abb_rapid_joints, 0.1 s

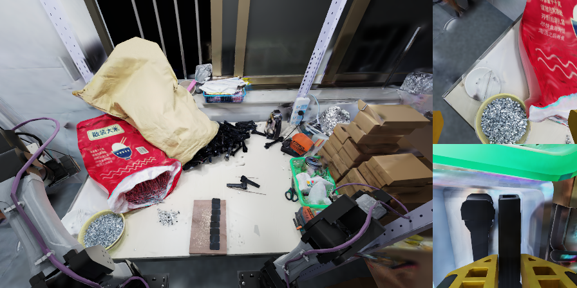R joints -63 104 71 -46 -5 -66, 178 -550 63, 16 -13 -98, 5 -99 14, 13. L joints 42 81 106 -78 0 0, 236 443 354, 46 41 -79, 67 -74 0, 93. Camera -91 -50 827, 69 -1 -72, -3 -100 -1
T_ROB_R: MoveAbsJ [-63.1,104.0,70.9,-46.0,-4.6,-66.0], vmax, fine, tool0;
T_ROB_R: g_MoveTo 13.0;
T_ROB_L: MoveAbsJ [42.0,80.5,106.1,-77.7,0.0,0.1], vmax, fine, tool0;
T_ROB_L: g_MoveTo 93.0;

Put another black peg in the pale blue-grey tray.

T_ROB_R: MoveAbsJ [-63.0,104.5,68.2,-43.0,-4.4,-64.9], vmax, fine, tool0;
T_ROB_R: g_MoveTo 0.0;
